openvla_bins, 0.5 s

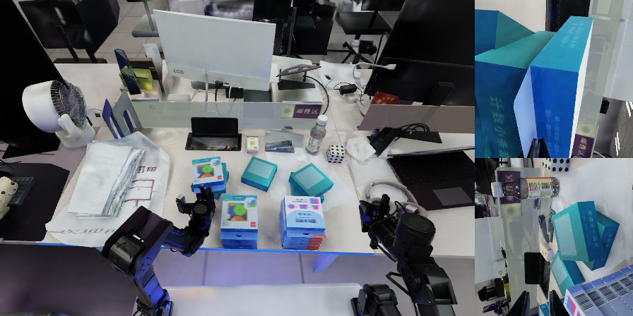R 357 136 694, -8 -43 90, 5 90 44, 14. L -106 117 901, 3 -57 82, -6 -82 -57, 2. Camera 858, -2 -63 -77

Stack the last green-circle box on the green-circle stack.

128 128 128 128 128 128 43 126 93 68 129 132 130 0
